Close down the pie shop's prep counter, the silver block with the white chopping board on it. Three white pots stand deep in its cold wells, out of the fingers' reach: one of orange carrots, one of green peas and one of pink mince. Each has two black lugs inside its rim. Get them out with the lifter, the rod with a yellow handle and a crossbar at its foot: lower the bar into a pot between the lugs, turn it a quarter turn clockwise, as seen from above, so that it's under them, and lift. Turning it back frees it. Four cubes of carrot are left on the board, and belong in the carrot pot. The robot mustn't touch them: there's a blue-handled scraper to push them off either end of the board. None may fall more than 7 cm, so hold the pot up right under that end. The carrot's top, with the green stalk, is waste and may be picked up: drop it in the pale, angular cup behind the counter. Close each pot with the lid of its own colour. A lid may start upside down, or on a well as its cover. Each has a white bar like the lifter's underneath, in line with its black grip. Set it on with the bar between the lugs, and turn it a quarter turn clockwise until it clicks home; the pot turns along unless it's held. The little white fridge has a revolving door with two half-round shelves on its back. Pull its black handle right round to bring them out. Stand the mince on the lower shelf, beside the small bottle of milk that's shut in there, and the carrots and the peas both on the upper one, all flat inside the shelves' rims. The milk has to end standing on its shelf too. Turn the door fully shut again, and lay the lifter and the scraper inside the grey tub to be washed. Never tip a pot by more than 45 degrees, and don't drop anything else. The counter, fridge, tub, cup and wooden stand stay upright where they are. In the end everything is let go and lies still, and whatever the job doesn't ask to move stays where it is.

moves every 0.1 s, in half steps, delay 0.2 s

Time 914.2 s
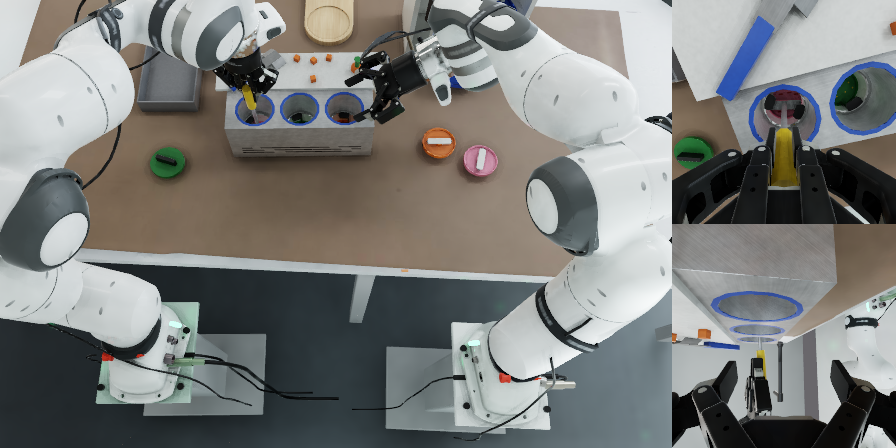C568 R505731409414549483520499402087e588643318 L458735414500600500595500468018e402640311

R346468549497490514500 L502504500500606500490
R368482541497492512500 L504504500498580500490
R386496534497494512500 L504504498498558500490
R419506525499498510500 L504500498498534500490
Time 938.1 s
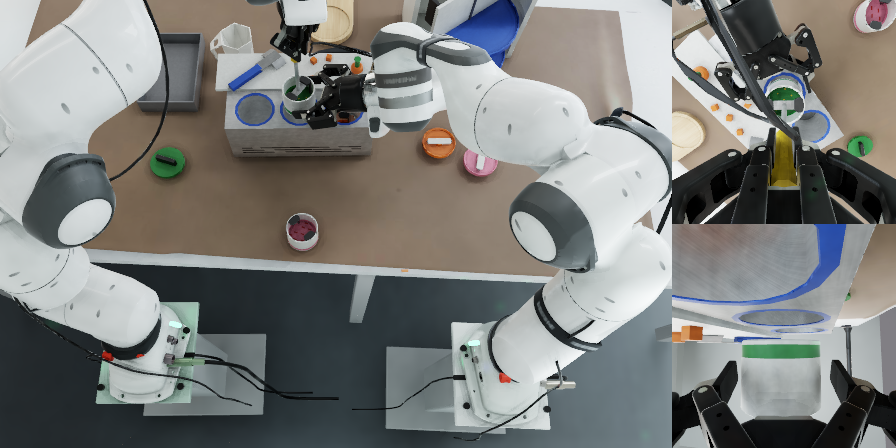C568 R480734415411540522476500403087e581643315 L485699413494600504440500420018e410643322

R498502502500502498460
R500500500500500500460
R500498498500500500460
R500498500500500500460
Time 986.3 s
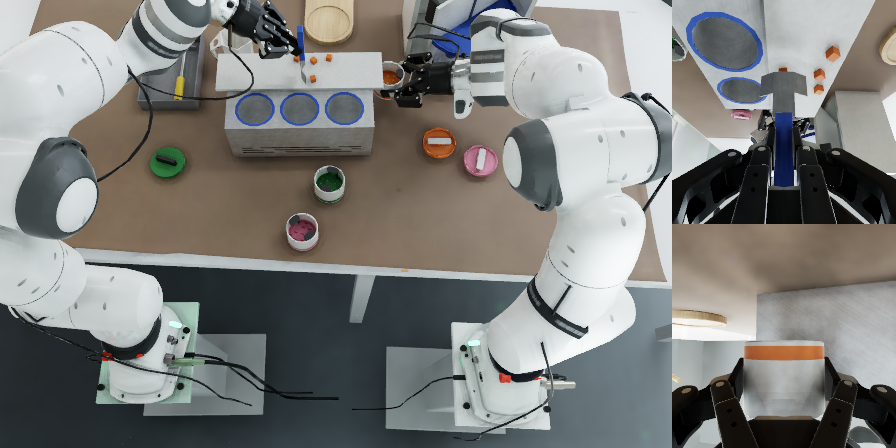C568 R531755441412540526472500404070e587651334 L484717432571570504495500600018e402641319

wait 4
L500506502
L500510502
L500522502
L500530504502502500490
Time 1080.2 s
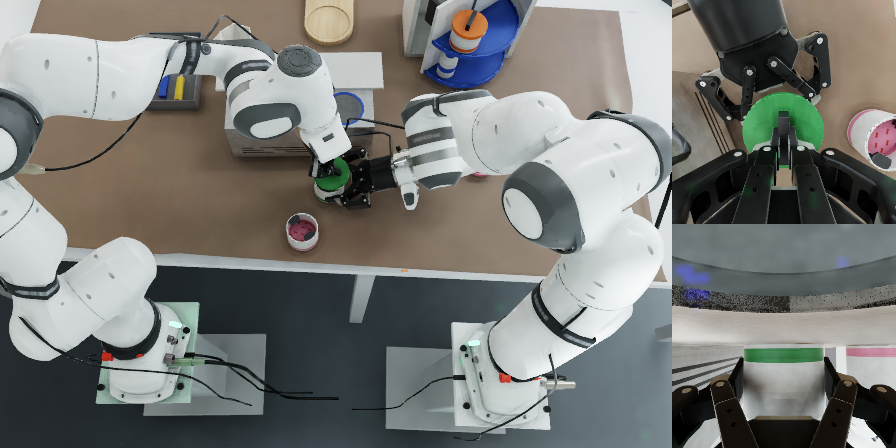C568 R496771380409541498502500400070e581645321 L500754380514599496469500405011e383653345

L502500496
L502498494
L502498494
L502498494
R500502500 L502498494
R500504500 L502498494
R500506500 L502498494
R500508500 L502500496
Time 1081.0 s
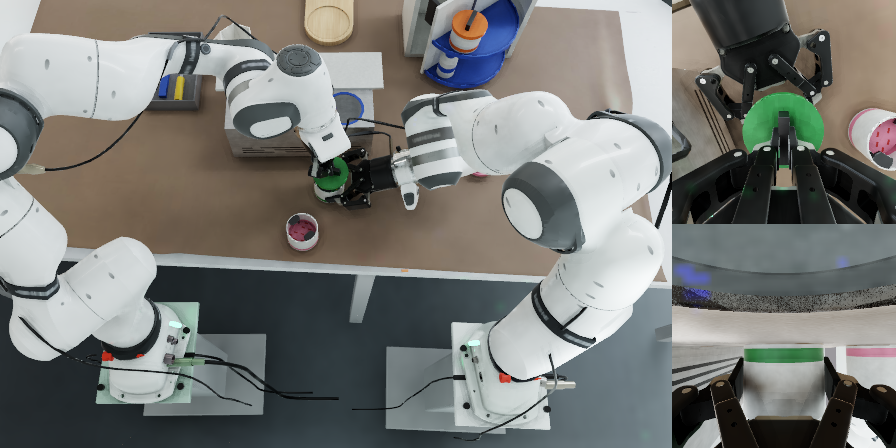C568 R496771380409541498502500400070e581645321 L500754380513599496469500405011e383653345

R500508500
R500508500
R500508500
R500508500
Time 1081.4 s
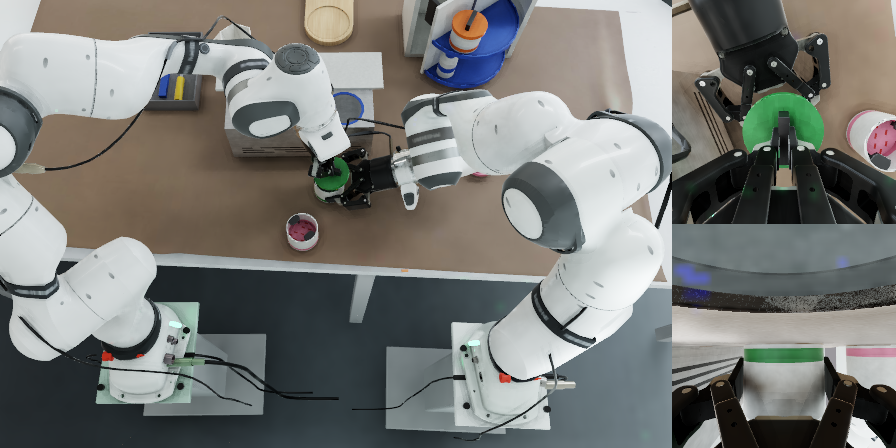C568 R496771380409541498502500400070e581645321 L500754380515599494469499405011e382653346

R500508500
R500508498
R502508498 L496502500
R502508498 L496502502
R502508498 L496500502
R502508498 L496500502
R502508498 L496500502
R502508498 L496500502
R502508498 L496500502
R502508498 L496502504
R502508498 L496506504
R502508498 L496514504
R502508498 L496520504
R502508498 L498528506
R502508498 L500532508
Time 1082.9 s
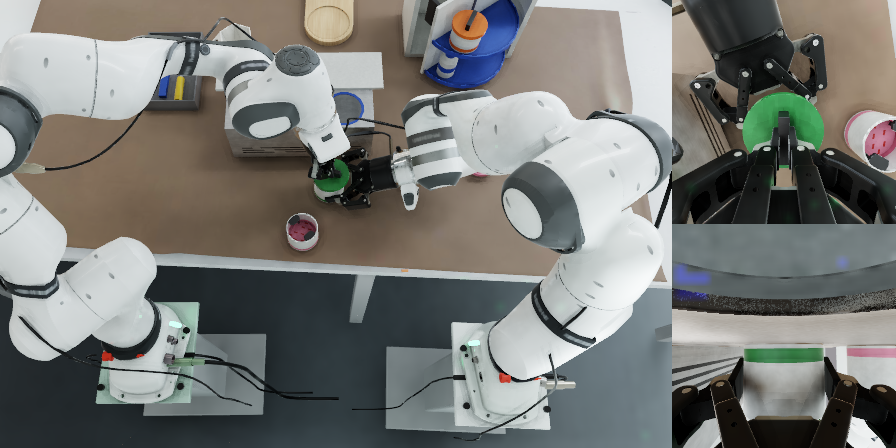C568 R496771380409540499502500400070e581646321 L500755379514599494468499405011e382654347

R502508498 L505530510
R502508498 L505524510
R502508498 L503516510
R502508498 L499510512506500498490
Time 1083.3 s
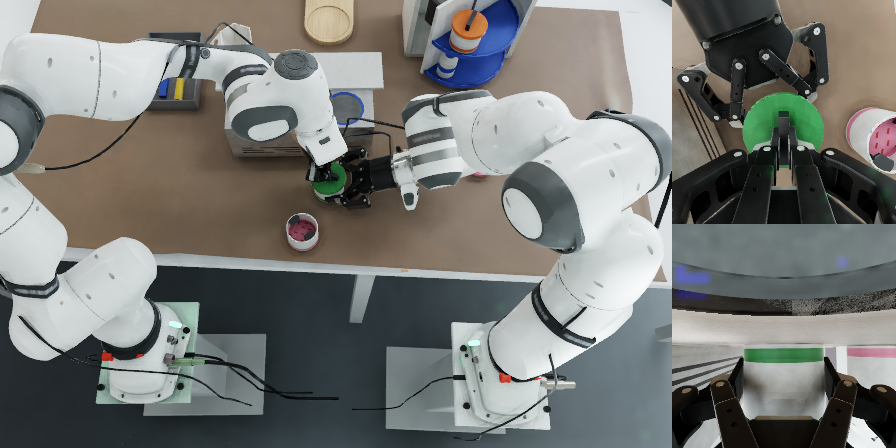C568 R496771380409540499502500400070e581646321 L498758379514599493469497405011e382654347

R502508498 L493506512506500498490
R502508498 L487504515
R502508498 L483504515506500502490
R502508498 L481504515506500504490
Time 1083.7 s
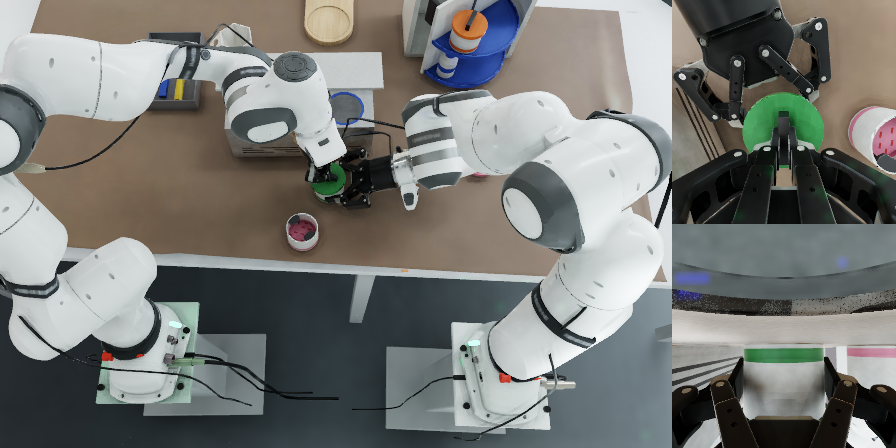C568 R496771380408540499501500400070e581646321 L498759379514599493468498405011e382654347

R504508498 L487510515509502510490
R506508498 L491514513509506518490
R506508496 L495518512511512521490
R506508496 L501520512513516523490
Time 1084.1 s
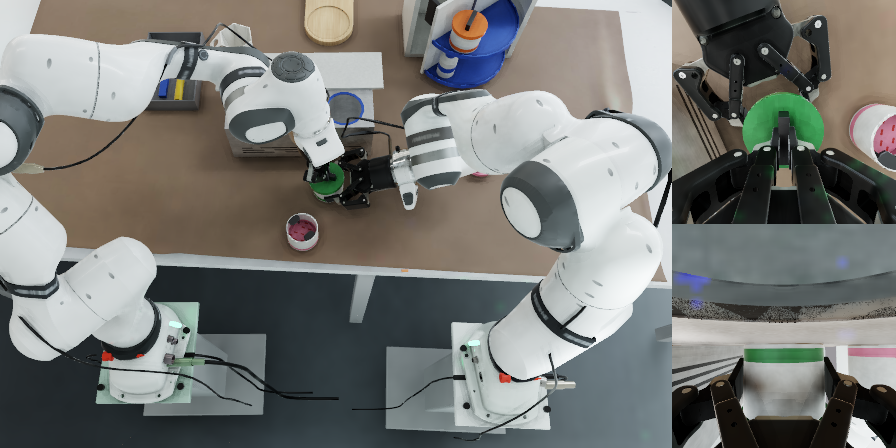C568 R495771380408540498502500400070e581646321 L497759379514599494468499405011e382654347

R506508496 L501520512513516521490
R506508496 L504520508511524519490
R506508496 L506522506511534515490
R506508496 L506520506509534512490
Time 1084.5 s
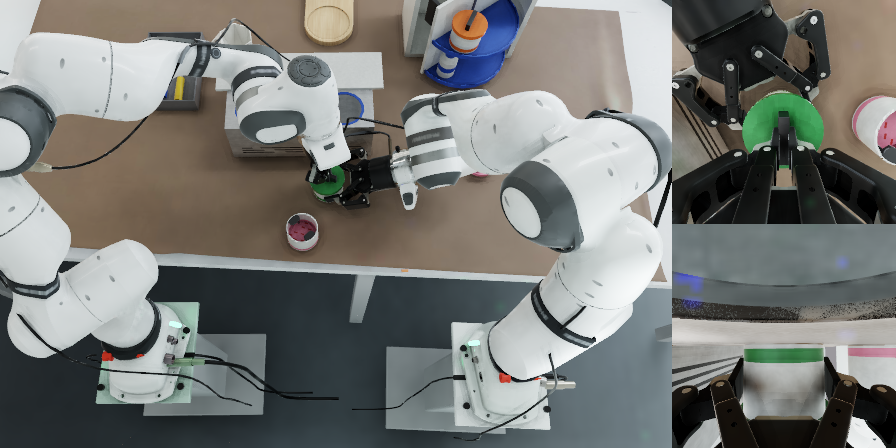C568 R495771380408540498502500400070e581646321 L498760379506600497460499408011e386653347

R506508496 L506520506506530508490
R506508496 L504520506504518506490
R506508496 L502518504502510504490
R506508496 L502518504502506504490
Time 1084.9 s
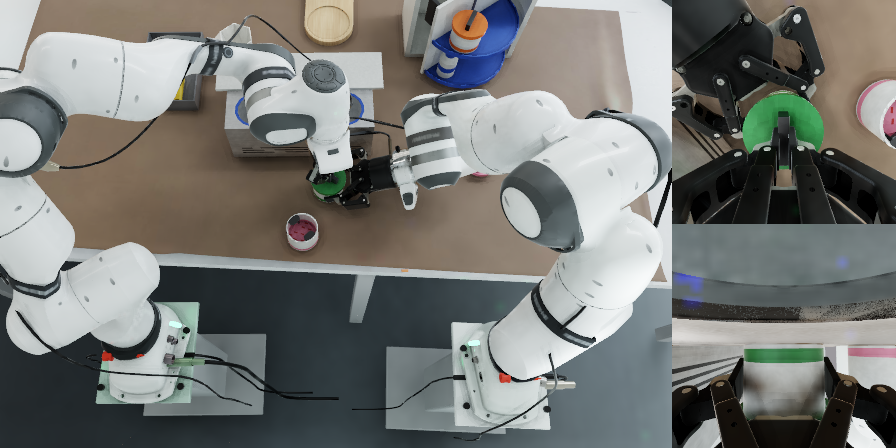C568 R495771380408540498502500400070e581646321 L499760380501600499447500415011e390653348

R506508496 L502518504
R506508496 L502518502
R506508496 L502518502
R506508496 L502518502
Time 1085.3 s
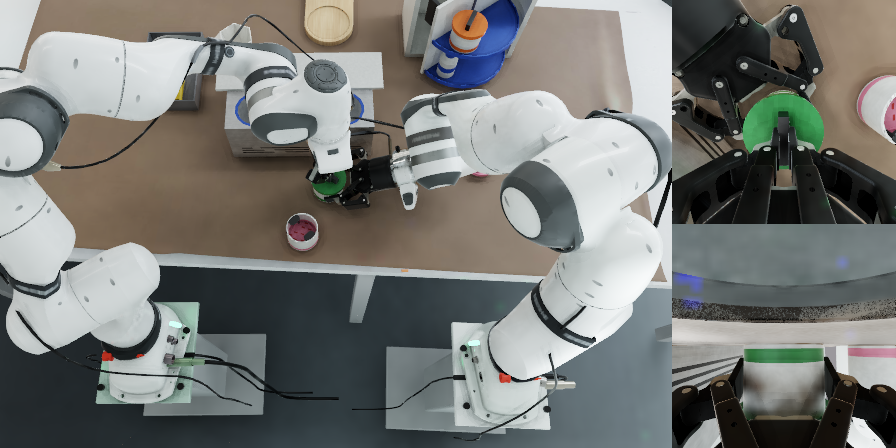C568 R495771380408540498502500400070e581646321 L499760380501600499445500417011e390653348

R506508496 L502518502
R506508496 L502518502
R506508496 L502518502
R506508496 L502518502
R506508496 L502518502
R506508496 L502518502
R506508496 L502518502502508502490
R506508496 L502518502502514502490
R506508496 L502518502502530502490
R506508496 L502518502502544502490
R506508496 L502518502500556502490
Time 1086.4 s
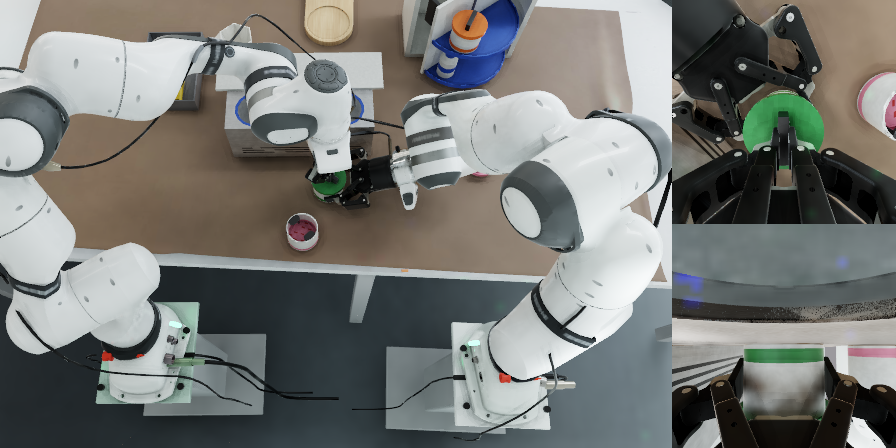C568 R495771380408540498502500400070e581646321 L499761380500600499441500419011e390653348

R506508496 L502518502500560502490
R506508496 L502516500498570500490
R506508496 L504514500496580500490
R506508496 L504514500496588500490
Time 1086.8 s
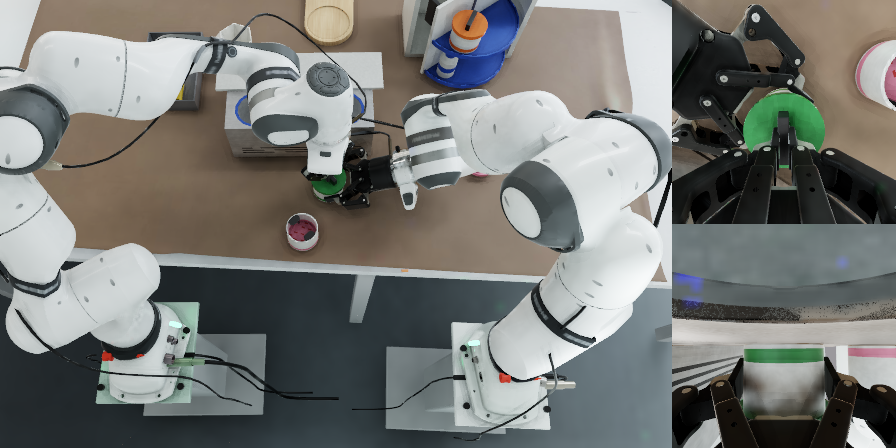C568 R495771380408540499502500400070e581646321 L499761380499600502421501439011e390655349

R506508496 L504512500494592500490
R506508496 L504510500494590500490
R506508496 L506510500494586500490
R506508496 L506508500496576500490
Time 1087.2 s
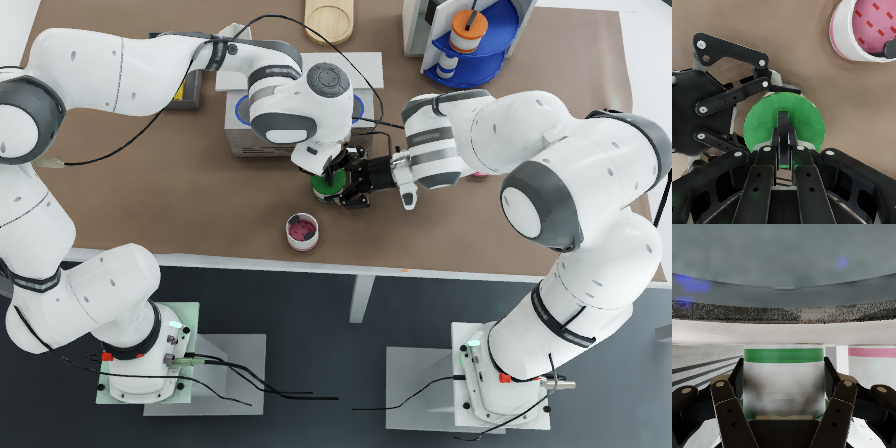C568 R495771380408540499502500400070e581646321 L499761380499600502402500481011e387658354

R506508496 L506506500496570500490
R506508496 L506506500498564500490
R506508496 L506504500498562502490
R506508496 L506504502498548502490
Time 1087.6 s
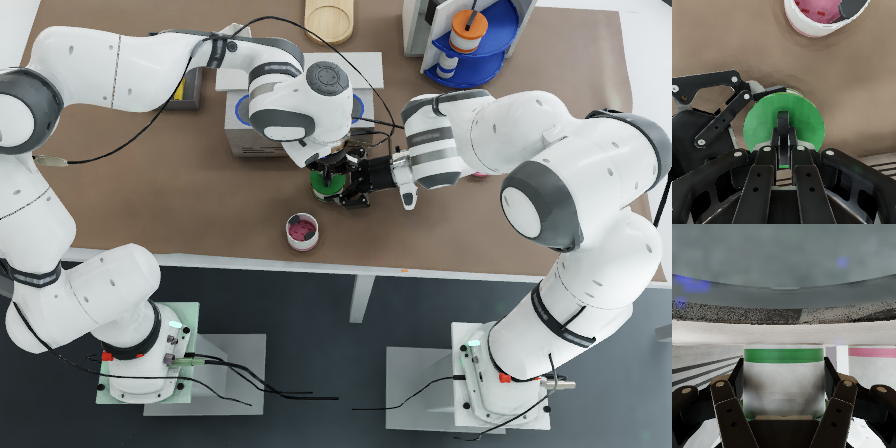C568 R495771380408540499501500400070e581646321 L499761380500600501402500521011e385663358

R506508496 L506504500496536502490
R506508496 L504504502498520502490
R506508496 L504504502498512500490
R506508496 L504504502498510500490
